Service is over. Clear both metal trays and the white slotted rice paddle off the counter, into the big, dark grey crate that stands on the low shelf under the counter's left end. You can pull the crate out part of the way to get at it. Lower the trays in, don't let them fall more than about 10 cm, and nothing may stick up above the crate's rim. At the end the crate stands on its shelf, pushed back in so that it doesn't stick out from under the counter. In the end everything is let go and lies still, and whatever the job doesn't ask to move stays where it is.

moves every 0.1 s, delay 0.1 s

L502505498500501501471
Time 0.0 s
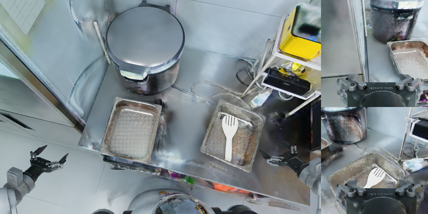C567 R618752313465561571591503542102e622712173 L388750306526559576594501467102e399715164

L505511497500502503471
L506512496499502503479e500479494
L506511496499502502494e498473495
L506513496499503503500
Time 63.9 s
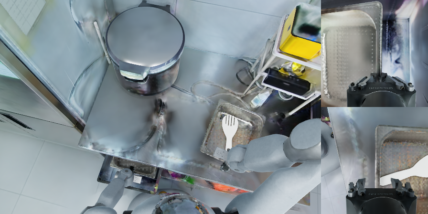C567 R579795302507598517540481590064e600634284 L454915303505596526476527407012e421778226

R500505500 L499517498
R500504500502500499500 L499516498
R500504502 L499516498
R498505500 L499516499
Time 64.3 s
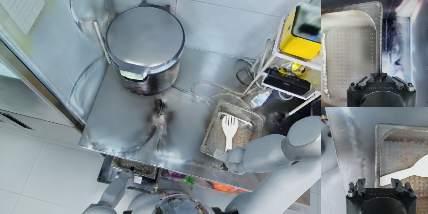C567 R580796302509598519539479590064e600636286 L454921303505596526476527407012e425779229

R499503501 L499511498
R500502503502500500500 L498511498
R501503503 L499513499
R500504500501500499500 L500513499
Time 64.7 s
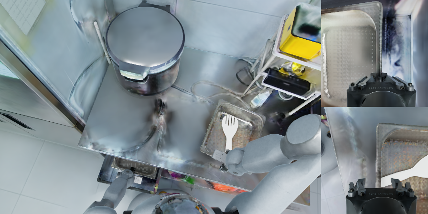C567 R580798302509598520539478589064e600638288 L454926303505596526476527407012e429780232

R500504501 L498513498
R499503501501500500500 L498512498
R501502502e505505502 L498510498
R501502501502500499500 L499508498
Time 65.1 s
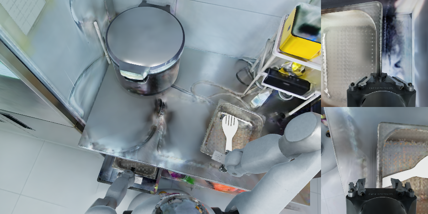C567 R580799302509597521539477589064e601640290 L454930303505596526476527407012e432781236

R501502501 L499507499
R499502499 L499507499
R500501501 L499507500
R500501502 L499507499
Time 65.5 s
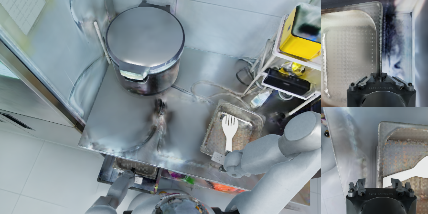C567 R580800302510597522539476589064e601641291 L454933303505596526476527407012e435781238

R500502503 L499506499
R501502503 L499506499e502499510
R501501503502500500500 L499506499e502499511
R500501503 L497506499
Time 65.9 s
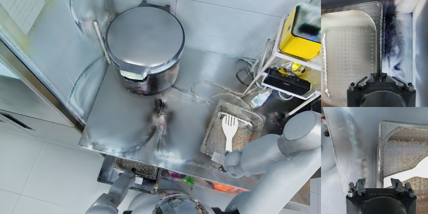C567 R580801302510597523539475589064e601642292 L455935303506596526476527407012e437782241

L496506499
R500501500 L498506498
R500501501 L499505499
R500502501501501499500 L498505499
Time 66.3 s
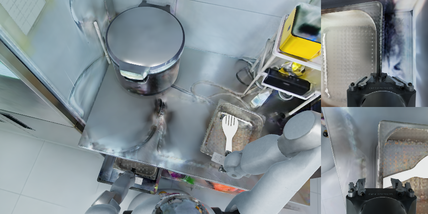C567 R580801302510597524539474589064e602643292 L454937303506596526476527407012e439782245

R500502501 L498506499
L498505499
L497503499
L497501499
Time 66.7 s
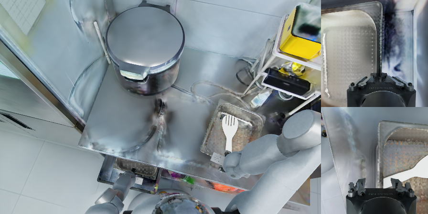C567 R580802303511596524539473588064e602644293 L454939303506596526476527407012e443781248

L498500500
hold
L497501499
L497501499
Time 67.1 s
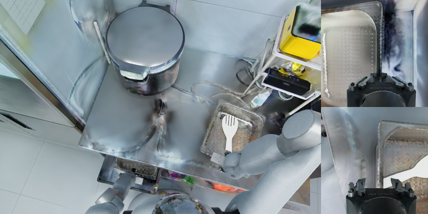C567 R580802303511596524539473588064e602644293 L454939303506596526476527407012e443781248

hold
L501499502
hold
hold
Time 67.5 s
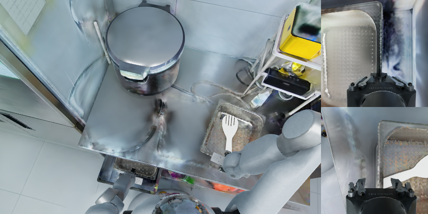C567 R580802303511596524539473588064e602644293 L454939303505596526476527407012e443781248

L498501499
L498501499
hold
L502499500
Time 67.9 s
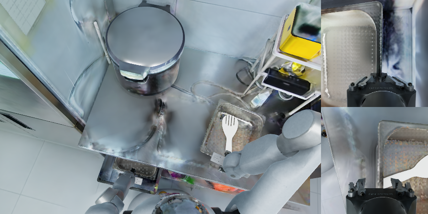C567 R580802303511596524539473588064e602644293 L453939303505596526476526407012e443781248

L502499500
hold
L497501498
R500500500500500500460 L498501498500500501533
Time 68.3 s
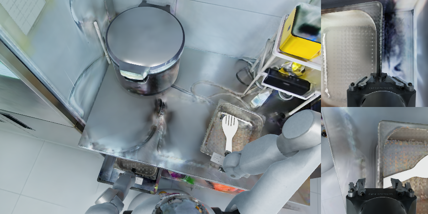C567 R580802303511596524539473588064e602644293 L454939303506596526476527407012e443781248

R500500500500500500460 L499500500500500500533
R500500500500500500460 L502500500500500500527
R500500500500500500466 L500501497500500500509
R500500500500500500477 L499501496
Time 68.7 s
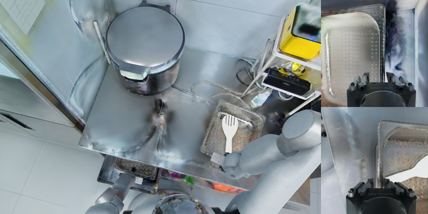C567 R580802303511596524539473588017e602644293 L454938304505596527476528407043e443781248

R500500499500500500489 L499501496
R500500499500500500489 L499501498
R500500499500500500489
R501498502501500500490 L499494500
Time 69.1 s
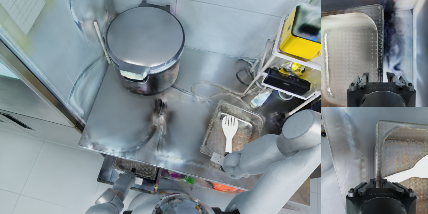C567 R580802303511596525539473588012e602643293 L454939303505596527476527407044e442781247

R502495504502500499490 L501488501
R503492507 L501485501
R504490512504499499490 L505484503
R504493512504499499490 L505488503
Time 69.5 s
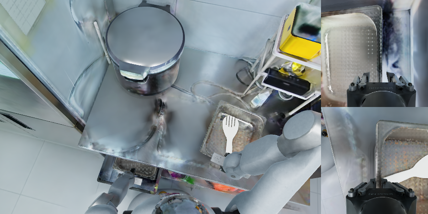C567 R580800302512596525539473588012e602642292 L453935302505596526475527407044e435781241

R504493511504500499490 L503488502
R504491512504500498490 L501487500
R505490515505500498490 L500485501
R504490515505499498490 L502484502
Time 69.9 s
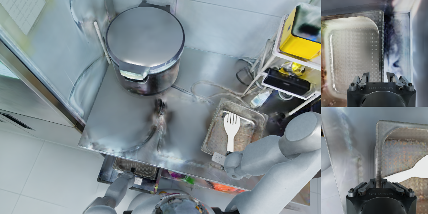C567 R582798304513595527539470587012e601640290 L453930302505596526475527407044e430780236

R504490515505499498490 L502484502e483495495
R505490515504500498490 L501485500e483495495
R506490514504500498490 L501485500
R505490514505500498490 L502485499
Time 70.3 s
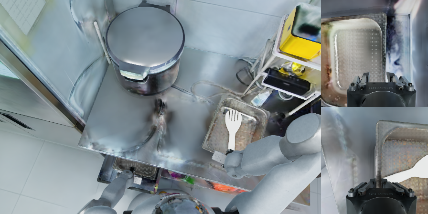C567 R583795307514594531538466586012e601639288 L453923303505596527476527407044e423779233

R504492512504499499490 L502491500
R502495509e503498495 L502491500
R501497507 L500488499
R501497508 L499485499
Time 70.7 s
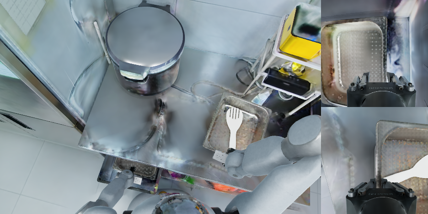C567 R583794309515593532537464586012e601637287 L454919302505596527475527407044e420777231

R501497508 L500484500
R501497508 L501484500
R501497507 L501485500
R501498505 L501485500
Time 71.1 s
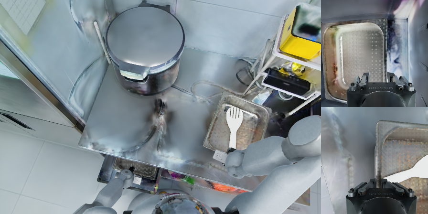C567 R583794310515593533537463585012e602637287 L454913302505596527475527407044e415775228

R501499503 L500485500
L500490501
L500490501
L499488499
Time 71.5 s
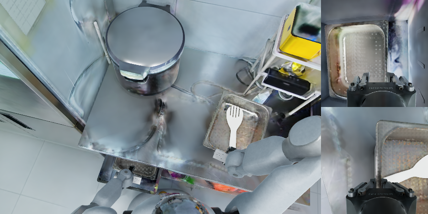C567 R584793311515593534537463585012e602637286 L454908302505596527475527407044e412773226

L499486499
L500485500
L500484500
L500484500
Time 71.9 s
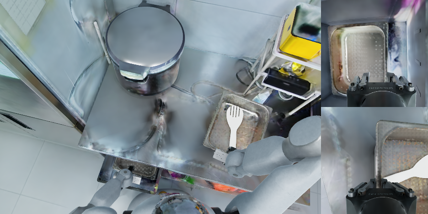C567 R584793311515593534537463585012e602637286 L453902301505596527475527407044e409772224

L501485500
L500485500
L499491500
L500491500
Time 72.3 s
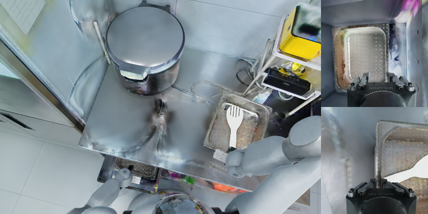C567 R584793311515593534537463585012e602637286 L454897301505596527475528407044e406769223

L500488499
L499485500
L499485500e497497493
L500487500e499498492
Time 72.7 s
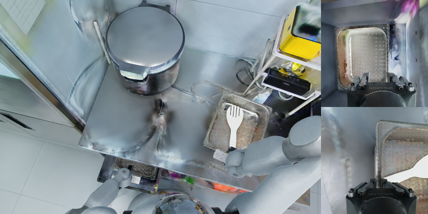C567 R584793311515593534537463585012e602637286 L453892301505596527475527407044e404768222

L501488500
L501489500
L498490500
L499491500
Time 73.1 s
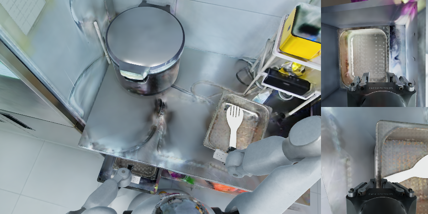C567 R584793311515593534537463585012e602637286 L454887301506596527476527407044e402767220

L499492500
L499493501
L498494500e502501494
L498495500e503501493
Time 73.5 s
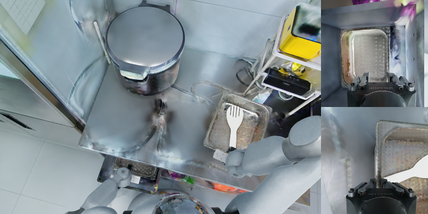C567 R584793311515593534537463585012e602637286 L453884301505596527475527407044e401766219

L501495499
L502495500
L500495500
L498495500
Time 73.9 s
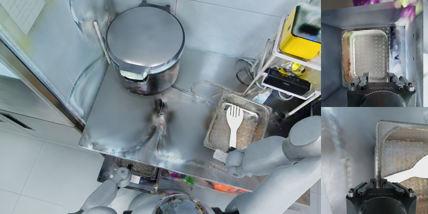C567 R584793311515593534537463585012e602637286 L454882301506596527476527407044e402766218

L498495500
L498495500e503501494
L498495500e503501494
L501495500
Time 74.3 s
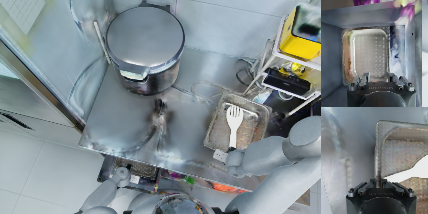C567 R584793311515593534537463585012e602637286 L453880301505596527475527407044e401765216

L501495500
L499495500
L498497500
hold
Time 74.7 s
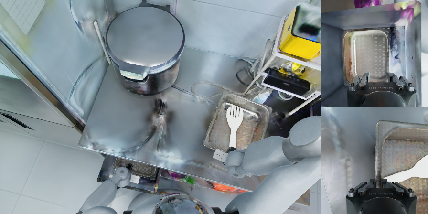C567 R584793311515593534537463585012e602637286 L454878300506596527476528407044e401765216

hold
L498500500
hold
hold
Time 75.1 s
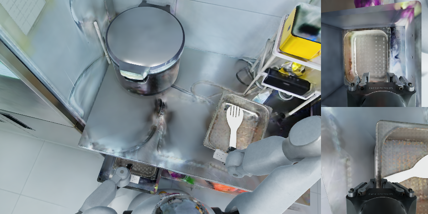C567 R584793311515593534537463585012e602637286 L453878301505596527476528407044e401765216

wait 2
R499500500 L497495498500500500521
R498500500 L495490497500501500521
R497500500 L495487497500501500514
R497500500 L497486497
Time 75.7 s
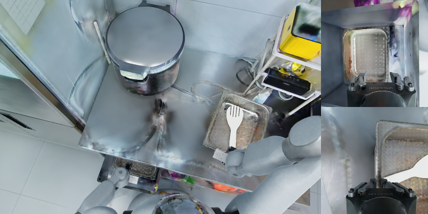C567 R583793311515593535537462585012e602637286 L452876300505596527475527407062e399763215

R498501499 L498490498501501499500
R498501499499499500490 L498490498e497495491
R498500499 L496488497e496494490
R497500500499498500490 L496487497501501499500
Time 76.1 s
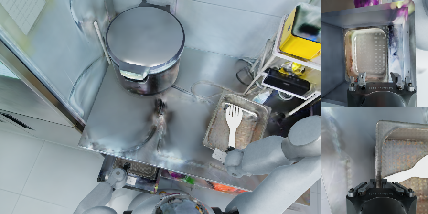C567 R582793311514593534537463585012e601637287 L450871298506596527474528407064e396760212

R497500500 L496487498
R498500500 L496487497
R498500500 L497486497501502499500
R497500500500499499490 L496486497
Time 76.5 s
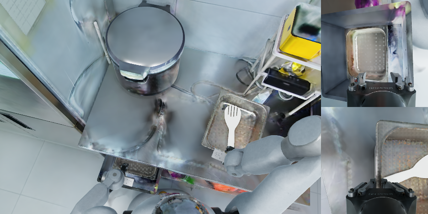C567 R582793311514593534536463586012e601637287 L447866297506596528473529408064e393756210

R497501500 L496486497
R498501499 L498490498e498495493
R498501498499498500490 L498491498501501499500e498495492
R497501498 L498489497
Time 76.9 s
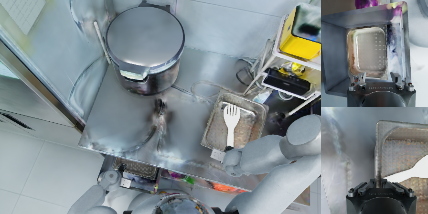C567 R581793312514593535535463586012e600637288 L445861296507595529472530409064e390752208

R496500499 L496487497
R496500499499498500490 L496486498501501499500
R496501499 L496486497
R497501499499498500490 L496486497501502500500
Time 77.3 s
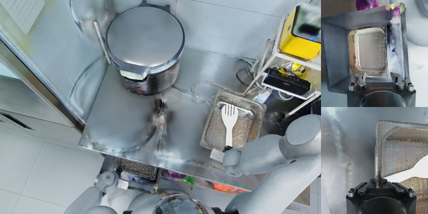C567 R579793312513593535533463587012e600637288 L443856294508595530472531409064e387748206

R496501500 L496486497
R496500500499498500490 L496487497
R497501499 L498491499501501499500
R497500499499498500490 L498490499
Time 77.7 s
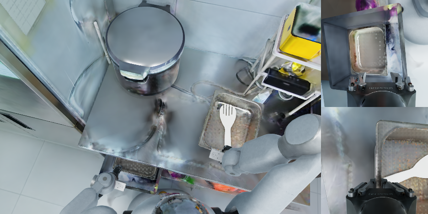C567 R578793312512593534531464588012e599637288 L441851293509595530470531410064e383743205

R496500500500497500490 L496488497
R495500500 L496486498501501499500
R495500500499497500490 L496486498
R494501498498497500490 L496487497501501499500e494486495
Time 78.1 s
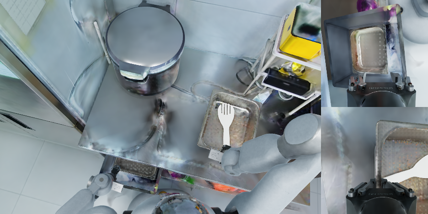C567 R577793313511593535529464589012e599637288 L439847291510595531469532410064e380737204

R495501500499497500490 L497486498e495486495
R496500501 L496487497501502499500
R495501499499498500490 L496486498
R496501499 L498491497
